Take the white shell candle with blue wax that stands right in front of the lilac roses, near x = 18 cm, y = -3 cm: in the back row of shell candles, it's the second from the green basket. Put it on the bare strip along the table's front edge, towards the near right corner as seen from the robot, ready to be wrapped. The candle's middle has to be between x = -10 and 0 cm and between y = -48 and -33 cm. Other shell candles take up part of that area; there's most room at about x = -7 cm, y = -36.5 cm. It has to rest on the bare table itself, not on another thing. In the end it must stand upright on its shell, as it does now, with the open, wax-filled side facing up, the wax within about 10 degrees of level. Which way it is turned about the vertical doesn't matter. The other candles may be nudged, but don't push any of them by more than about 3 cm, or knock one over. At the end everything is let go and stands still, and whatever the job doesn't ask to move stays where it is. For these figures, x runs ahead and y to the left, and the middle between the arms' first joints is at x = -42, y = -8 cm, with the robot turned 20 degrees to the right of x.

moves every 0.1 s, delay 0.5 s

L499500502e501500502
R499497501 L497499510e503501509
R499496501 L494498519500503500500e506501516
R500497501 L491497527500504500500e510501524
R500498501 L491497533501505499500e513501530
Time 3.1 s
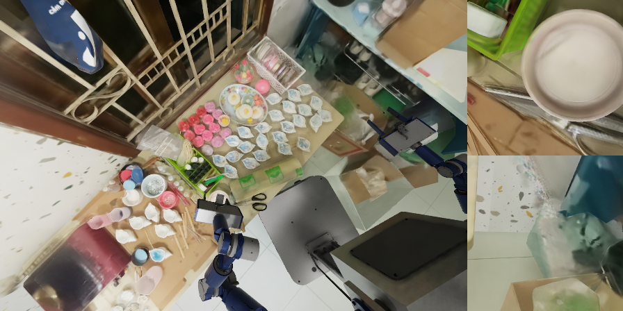C581 R662699329459539582581473553086e738678209 L479697236484595526595522479087e480671166

L493496537500507497500e516499535
L496496540499508496500e518495541
L501495543500510496500e520492544
L508495544500513495500e522489544
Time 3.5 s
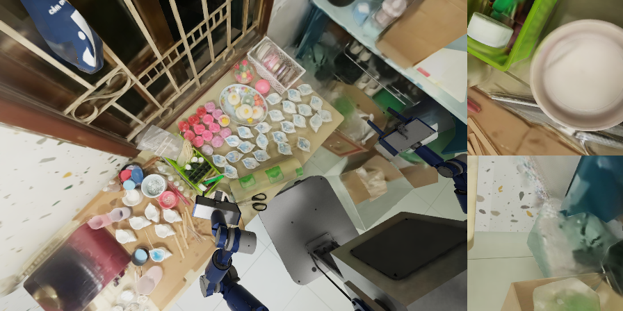C581 R662699329459539582581473553086e738678209 L477697240484596525595522476087e481671170

L515494543499515494500e523484545
L521493542499516493500e524480544
L528492540499518493500e525478542
L533491536499519493500e525477537
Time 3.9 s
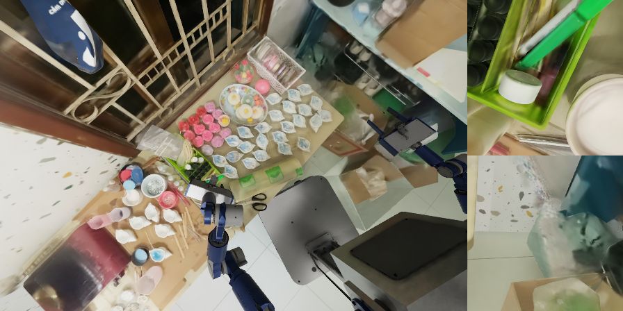C581 R662699329459539582581473553086e738678209 L474696255491596525592517466087e488670185

L535491531500518494500e524478532
L534491526500517495500e522480526
L531493520500515496500e519482521
L524493515501511497500e514486515
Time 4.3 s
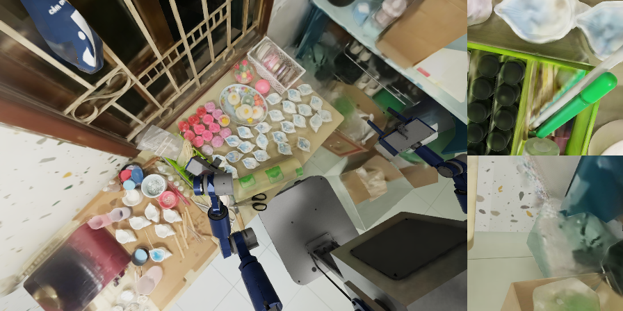C581 R662699329459539582581473553086e738678209 L482695273508597522582507443087e498663204

L515495509501507498500e509491509
L506497505500503499500e504495504
L502498502
L501498502
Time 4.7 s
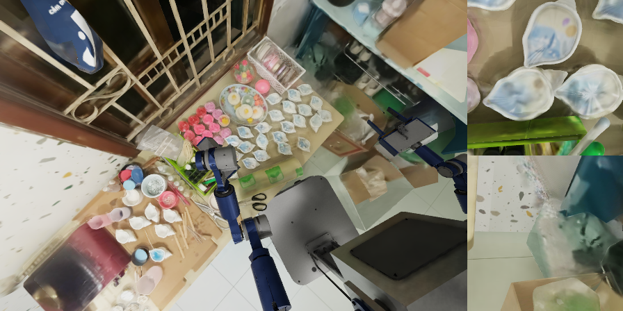C581 R662699329459539582581473553086e738678209 L494693282520596518567500426087e506656214

L501498502
L501499502
L501499502
hold
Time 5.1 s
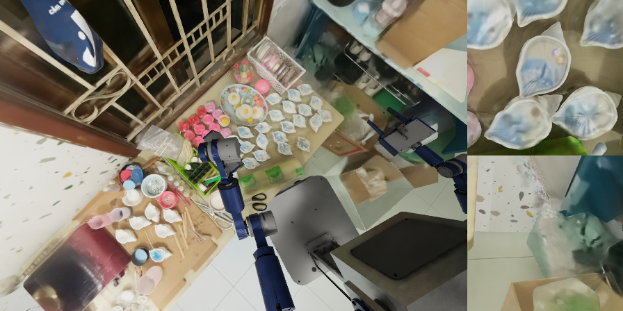C581 R662699329459539582581473553086e738678209 L499692285524596517561499421087e509652218

hold
hold
hold
L499521500e502511494
L496561497e505530482
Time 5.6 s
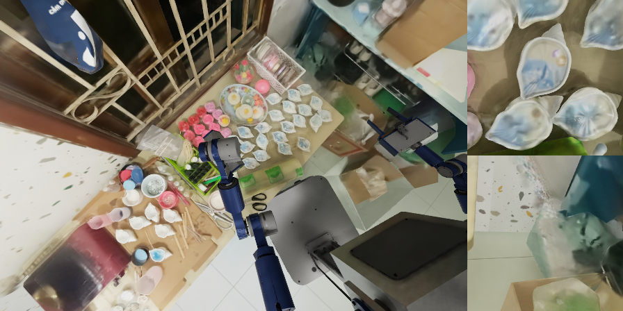C581 R662699329459539582581473553086e738678209 L499691286524596517561499421087e510654217

L496571493e506534478
L499538494e504518487
L500508498
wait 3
L499504499500499500489
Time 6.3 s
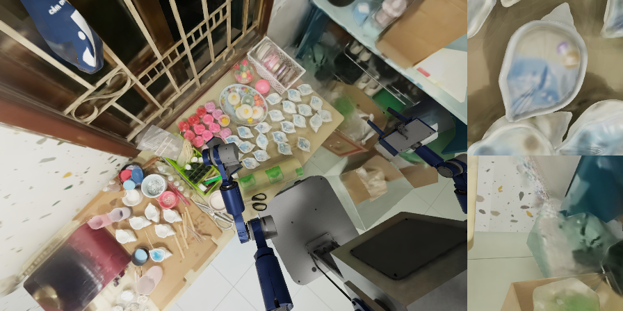C581 R662699329459539582581473553086e738678209 L499712284524596516561498421087e511661213

L497508497500499500489
L498507497500500500495
L499507499
L500507500
L500507500
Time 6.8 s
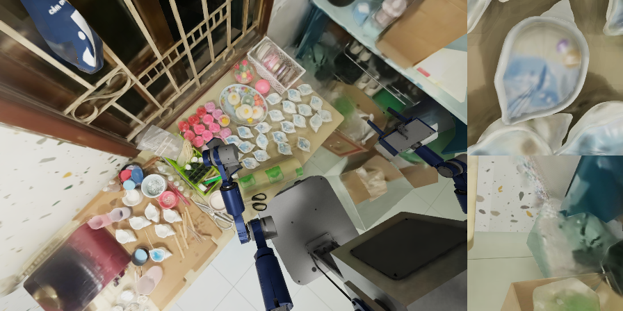C581 R662699329459539582581473553086e738678209 L499712284524596517561499421083e511662212

L500507500
L500507500
L500506500
L500504499
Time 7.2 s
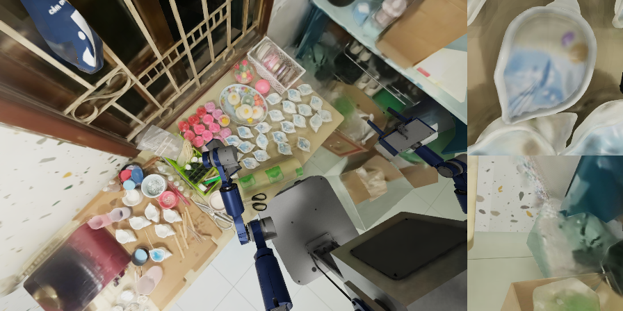C581 R662699329459539582581473553086e738678209 L498715284524596518561499421076e511663211

L500504499
L500504500
L500504500
L500503500
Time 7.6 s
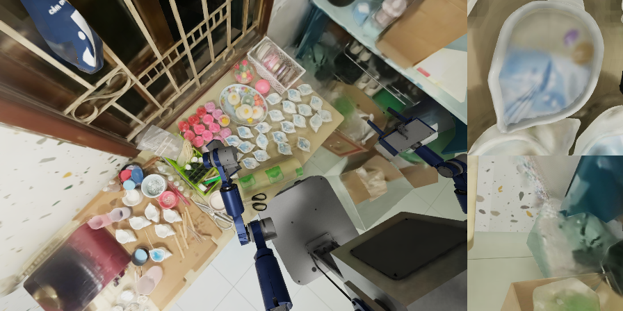C581 R662699329459539582581473553086e738678209 L498717284524595518561499421076e511664210

L500503500
L500503500
L500503500
L500502500
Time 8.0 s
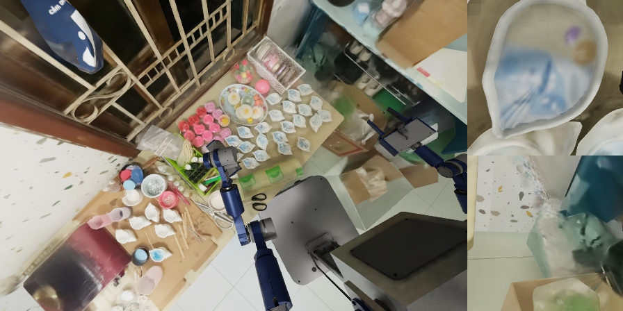C581 R662699329459539582581473553086e738678209 L498719284524595518561499421076e512664210

L500502500
L499502500
L500503500
L500503500
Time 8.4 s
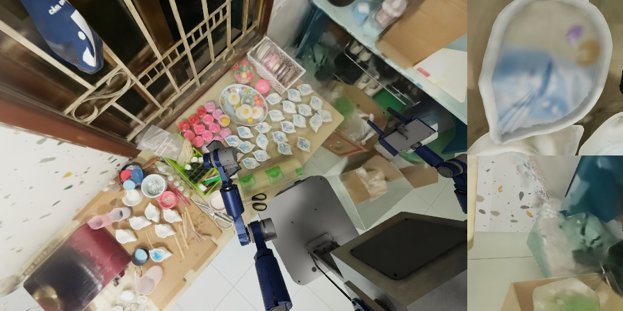C581 R662699329459539582581473553086e738678209 L498720284524595518561499421076e512665210

L500502499
L500502500
L500503500
L500502500
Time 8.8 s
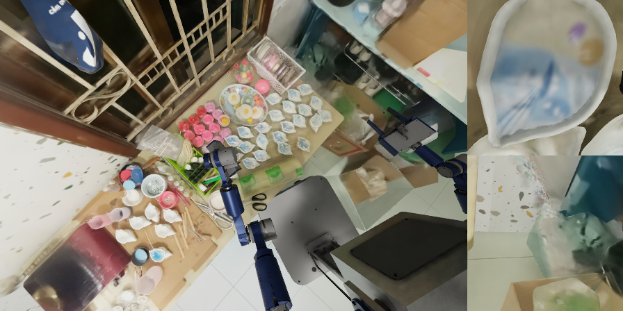C581 R662699329459539582581473553086e738678209 L498721284524596518561499421076e512665210

hold
hold
hold
hold
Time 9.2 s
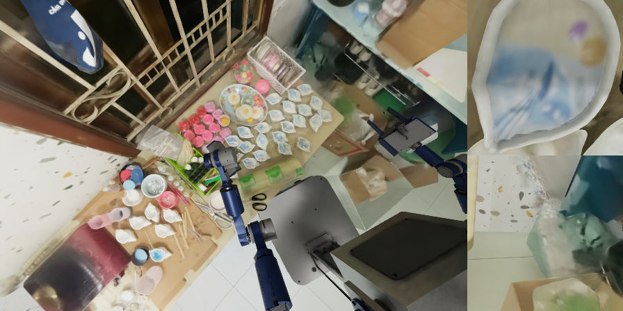C581 R662699329459539582581473553086e738678209 L498722284524595518561499421076e512665209

L500500500500500500495
L500500500500500500495
L500500500500500500489
L500500500500500500489
L500500500500500500489
L500500500500500500489
L500500500500500500489
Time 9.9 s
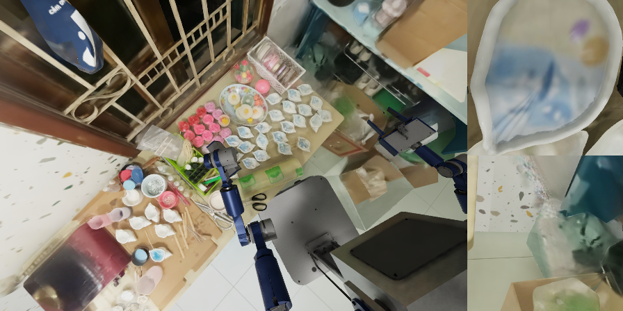C581 R662699329459539582581473553086e738678209 L498722284524595518561499421073e512665209

L500500500500500500489
L500500500500500500489
L500500500500500500495
L500500500500500500495
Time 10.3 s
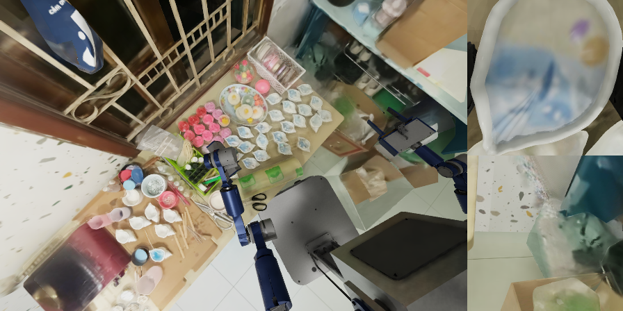C581 R662699329459539582581473553086e738678209 L498722284524596518561499421056e512665209

L500494500500500500495
L500488500500500500505
L501490499
L501488500
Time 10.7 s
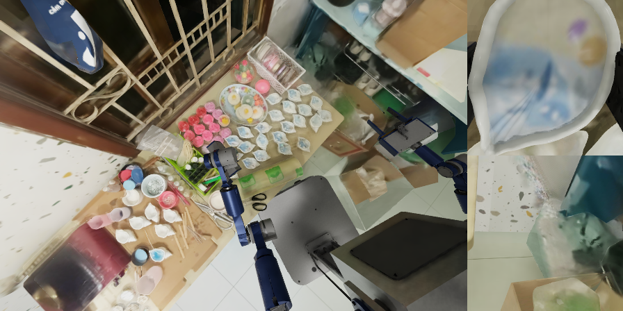C581 R662699329459539582581473553086e738678209 L498722284524596518561499421054e512665209

L500487500
L500485501
L500485500
L500486500
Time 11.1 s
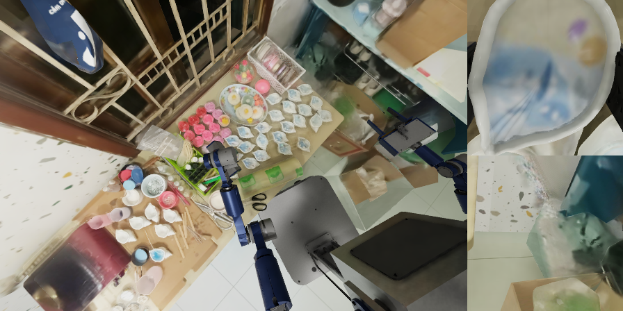C581 R662699329459539582581473553086e738678209 L498720283524596517561499421055e511665210

L500490500
L503490501
L506488501
L507487502
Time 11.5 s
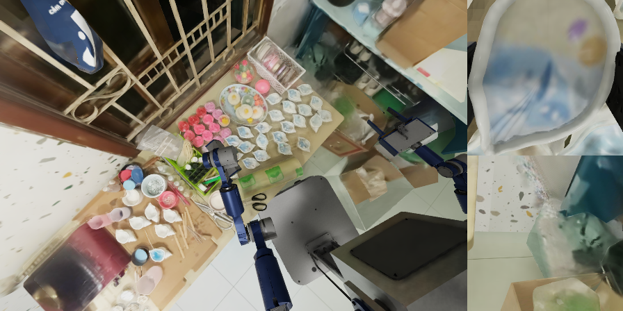C581 R662699329459539582581473553086e738678209 L497715283523596517561499421055e511663211

L506490502
L503495501
hold
hold
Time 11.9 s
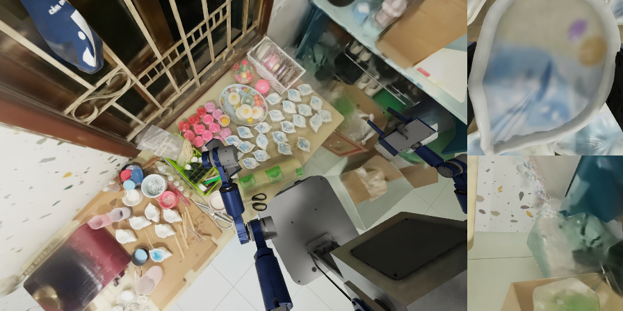C581 R662699329459539582581473553086e738678209 L498710283524596517561499421055e511662212

hold
L505501503e502500501
L522501512e507498504
L543501524500501499500e513494509
